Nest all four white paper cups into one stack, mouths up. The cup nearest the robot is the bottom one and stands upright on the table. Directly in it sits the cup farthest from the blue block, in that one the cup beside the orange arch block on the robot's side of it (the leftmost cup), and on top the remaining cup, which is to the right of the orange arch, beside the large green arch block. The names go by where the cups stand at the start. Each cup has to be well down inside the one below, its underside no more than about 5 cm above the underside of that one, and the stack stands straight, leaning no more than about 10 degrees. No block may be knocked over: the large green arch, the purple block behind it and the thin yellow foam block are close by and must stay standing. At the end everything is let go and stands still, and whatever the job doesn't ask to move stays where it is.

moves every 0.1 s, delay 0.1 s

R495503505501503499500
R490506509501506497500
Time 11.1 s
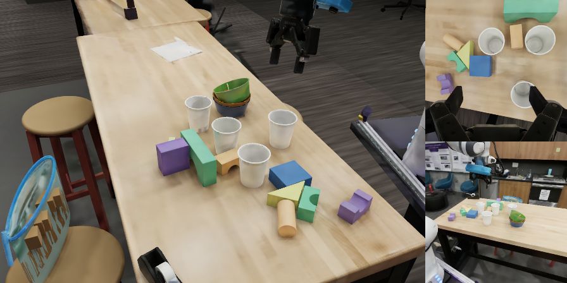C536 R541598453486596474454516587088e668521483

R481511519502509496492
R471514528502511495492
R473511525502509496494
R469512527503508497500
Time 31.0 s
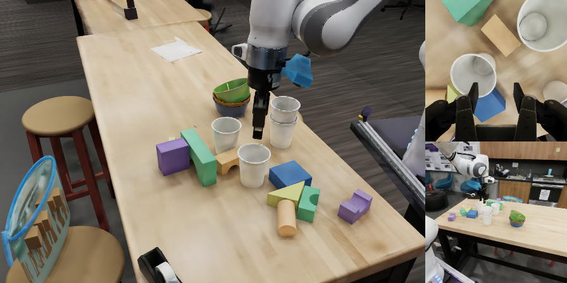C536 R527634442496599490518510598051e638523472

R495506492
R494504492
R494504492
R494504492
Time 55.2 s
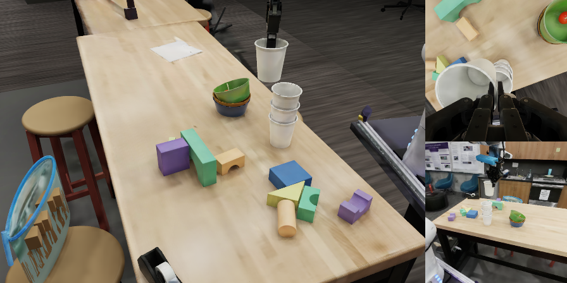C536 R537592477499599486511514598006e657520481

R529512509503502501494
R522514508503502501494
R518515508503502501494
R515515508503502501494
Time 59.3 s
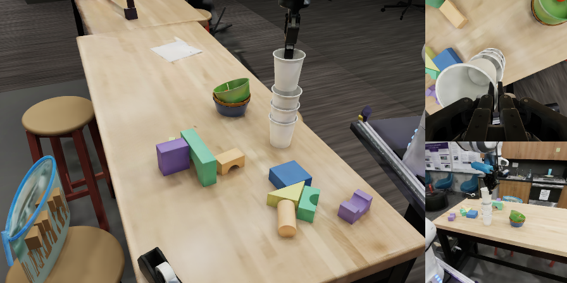C536 R548601481499599488513512598006e668521484

R500511501500499497494
R500509501
R501508500
R501508500
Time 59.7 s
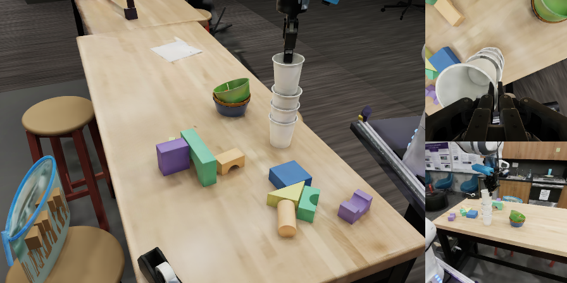C536 R548604481501599488514511598006e666521483

R501507500
R501509500500499502494
R502511500
R503511500
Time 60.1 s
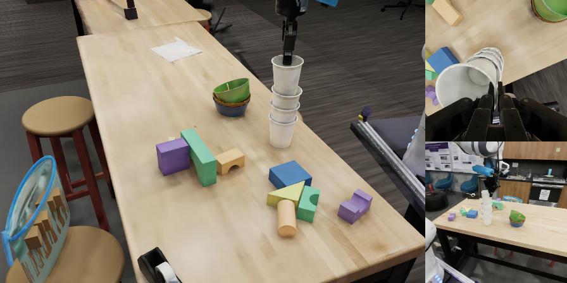C536 R547605482502599489514511598006e665521483

R504512500499499502494
R504512500499499503494
R504511500499499503494
R505512499499498503494
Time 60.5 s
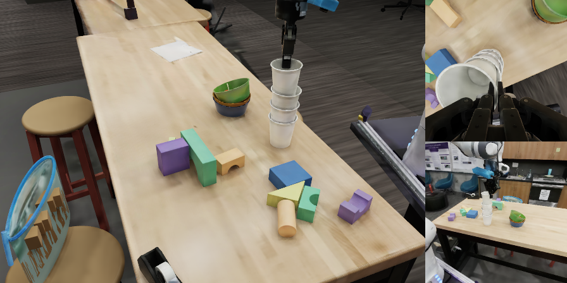C536 R547608482501599489514511598006e665521483

R506512499499498503494
R506510499499498502494
R506510499
R506510500
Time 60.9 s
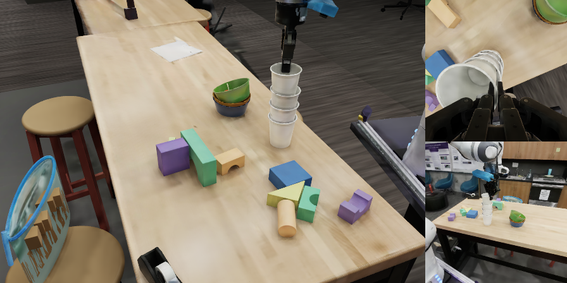C536 R547611482500599489514511598006e665521483

R505510500
R505511500
R504512500
R504511499
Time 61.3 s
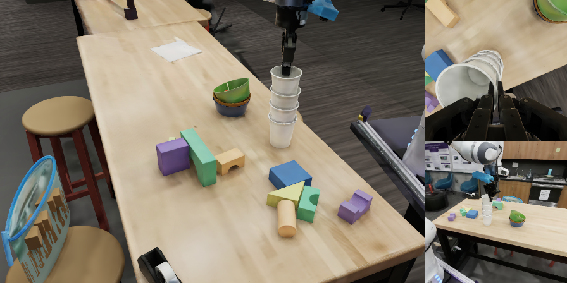C536 R547613482500599489514511598006e665521483

R504512499
R503512499
R503511500
R503512500
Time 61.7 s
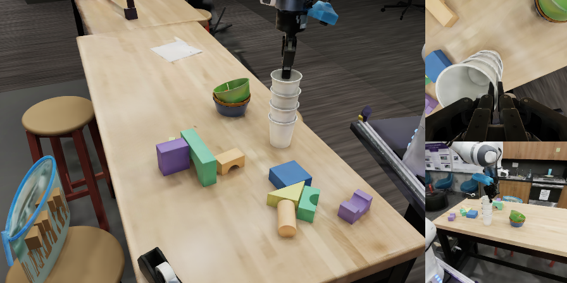C536 R548615482500599489514511598006e665521483

R503513500
R504513499
R504511499
R504510499
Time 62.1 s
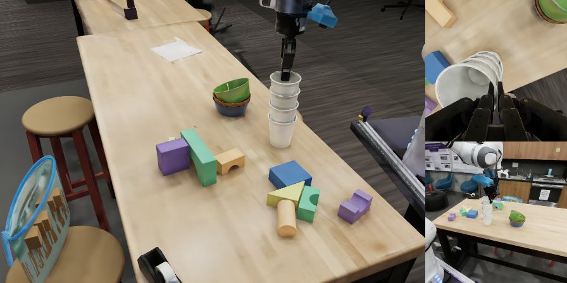C536 R547617482499599489514511598006e665521483

R504510499
R504510499
R504510499
R505509499
R505509499
